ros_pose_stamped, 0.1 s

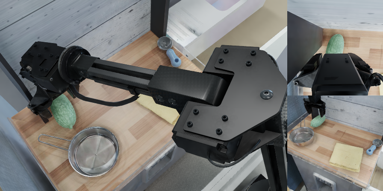R 382 140 74, 12 1 -99, 4 -100 -1, 51. Camera 100 171 552, 35 -29 -89, -66 -75 -1
pose: {position: {x: 0.3820, y: 0.1404, z: 0.0742}, orientation: {x: -0.998, y: -0.019, z: -0.058, w: 0.004}}
gripper: {position: 0.0505}

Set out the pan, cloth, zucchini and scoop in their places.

pose: {position: {x: 0.3807, y: 0.1432, z: 0.0713}, orientation: {x: -0.998, y: -0.020, z: -0.054, w: 0.004}}
gripper: {position: 0.0512}
